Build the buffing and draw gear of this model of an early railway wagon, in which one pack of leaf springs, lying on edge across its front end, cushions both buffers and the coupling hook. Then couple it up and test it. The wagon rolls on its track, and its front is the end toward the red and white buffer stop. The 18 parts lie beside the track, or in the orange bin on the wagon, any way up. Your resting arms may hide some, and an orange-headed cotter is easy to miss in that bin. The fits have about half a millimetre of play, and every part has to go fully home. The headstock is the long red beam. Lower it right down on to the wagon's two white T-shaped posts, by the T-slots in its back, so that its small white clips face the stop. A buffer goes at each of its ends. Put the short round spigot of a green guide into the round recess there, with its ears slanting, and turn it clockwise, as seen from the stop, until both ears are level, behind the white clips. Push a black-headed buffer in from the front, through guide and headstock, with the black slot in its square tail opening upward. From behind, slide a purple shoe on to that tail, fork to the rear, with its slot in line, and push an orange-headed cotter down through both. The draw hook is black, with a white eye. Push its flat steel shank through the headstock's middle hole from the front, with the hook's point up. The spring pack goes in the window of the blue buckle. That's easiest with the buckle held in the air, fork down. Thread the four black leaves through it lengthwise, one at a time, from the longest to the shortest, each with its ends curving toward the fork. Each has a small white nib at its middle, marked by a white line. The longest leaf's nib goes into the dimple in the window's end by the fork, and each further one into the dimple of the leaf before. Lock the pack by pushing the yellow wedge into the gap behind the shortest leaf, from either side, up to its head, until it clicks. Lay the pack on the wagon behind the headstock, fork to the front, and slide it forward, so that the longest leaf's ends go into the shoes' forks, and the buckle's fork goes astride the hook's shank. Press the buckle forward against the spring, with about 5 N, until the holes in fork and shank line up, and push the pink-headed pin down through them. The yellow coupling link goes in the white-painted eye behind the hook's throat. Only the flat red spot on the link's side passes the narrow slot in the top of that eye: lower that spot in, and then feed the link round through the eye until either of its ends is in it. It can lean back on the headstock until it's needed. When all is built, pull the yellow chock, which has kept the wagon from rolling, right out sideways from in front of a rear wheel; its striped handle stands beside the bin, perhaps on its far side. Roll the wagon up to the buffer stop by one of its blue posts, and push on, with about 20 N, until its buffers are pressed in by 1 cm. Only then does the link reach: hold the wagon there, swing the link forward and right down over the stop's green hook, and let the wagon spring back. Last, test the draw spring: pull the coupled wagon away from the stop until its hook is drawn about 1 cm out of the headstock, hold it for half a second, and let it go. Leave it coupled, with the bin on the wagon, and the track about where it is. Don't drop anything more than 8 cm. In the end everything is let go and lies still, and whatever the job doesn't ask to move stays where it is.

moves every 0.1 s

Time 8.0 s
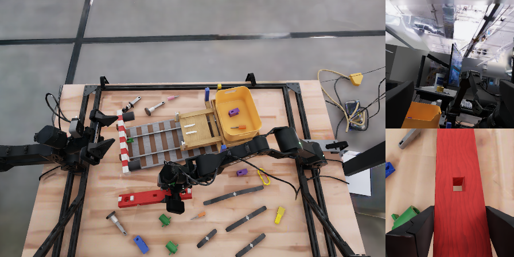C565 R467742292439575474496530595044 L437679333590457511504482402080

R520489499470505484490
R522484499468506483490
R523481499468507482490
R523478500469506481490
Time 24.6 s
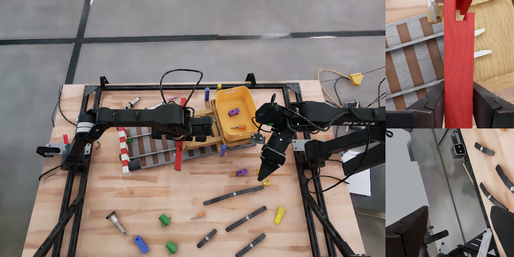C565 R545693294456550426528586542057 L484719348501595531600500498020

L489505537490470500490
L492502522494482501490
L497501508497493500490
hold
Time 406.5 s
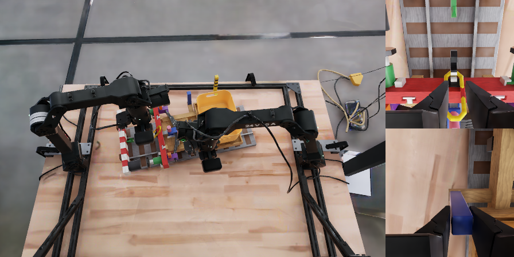C565 R504725326488599498481499598016 L453715349501600500481500598015

R482498497
R484499497
R487499498
R490499499
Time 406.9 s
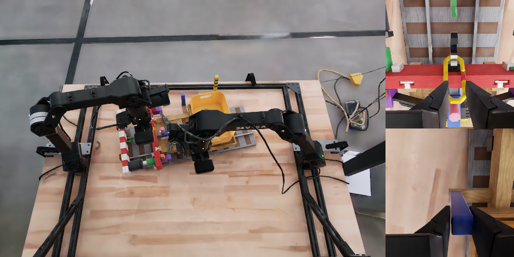C565 R499725325489599498481500598016 L453715349501600500481500598015

R492499499
R494499499
R494499499
R493499499
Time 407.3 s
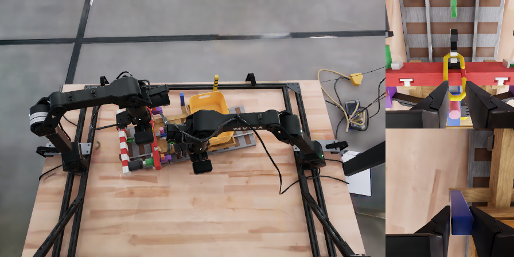C565 R498725325490600499481500598016 L453715349501600500481500598015

R493499499
R492499499
R492499499
R491499498
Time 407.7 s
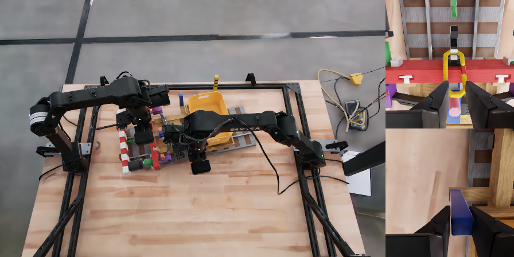C565 R497725324492600499481500598016 L453715349501600500481500598015

R493499499
R494498499
R495499500
R495499499499500503490
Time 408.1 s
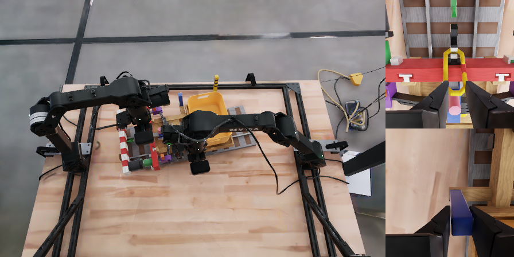C565 R496725324492600499481500598016 L453715349501600500481500598015

R495499500
R495499499
R495499500
R495499500
R495499499
R495499499
R496499500
R495499500
R495499500
R496499499
R495499500
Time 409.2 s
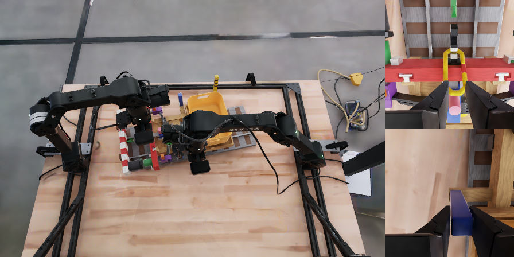C565 R496725324491600499481500598016 L453715349501600500481500598015

R495499500
R495499500
R495499499
R495499500 L500502500500500500517
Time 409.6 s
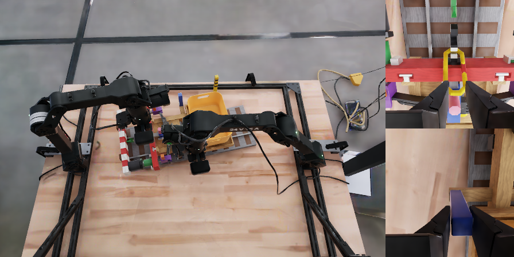C565 R496725324491600498481500598016 L453715349501600500481500598018

R495499500 L501504500500500500517
R495499500 L501509501500500500522
R495499500 L501513501500499500513
R495499500 L500515501499499500507
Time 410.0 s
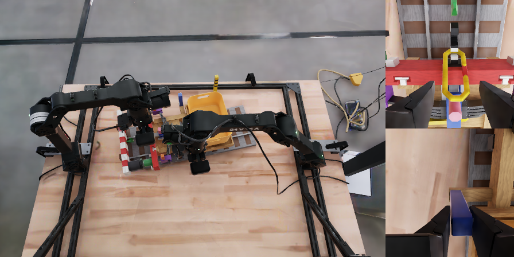C565 R496725324491600498481500598016 L453719349501600500481500598042

R495499499 L500515500
R495499500 L500513500
R495499500 L500509500
R495499499 L500507500
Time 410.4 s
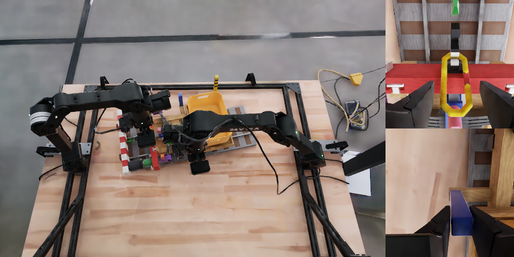C565 R496725324491600498481500598016 L453723349501600500480501598042

R495499499 L500504500
R495498500
R495499500
R495499499
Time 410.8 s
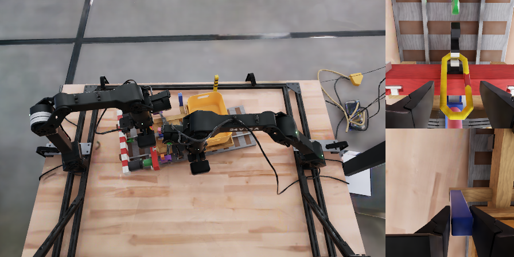C565 R496725324491600498481500598016 L453724349501600500480501598042

R496499499 L500501500500500500483
R495499500 L500500500500500500483
R495499500 L500500500500500500489
R495499500
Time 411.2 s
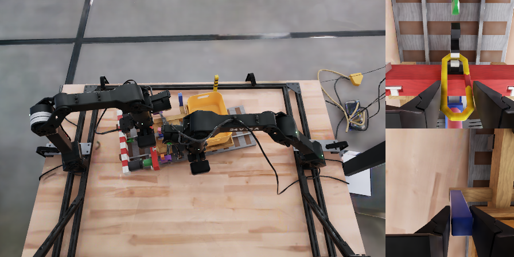C565 R496725324491600498481500598016 L453724349501600500480501598029

R495499500
R495499500
R496499500 L494498499501500498507
R495499499 L489495498501500496500
R495499499 L491496498
R495498500 L490498498501500498500
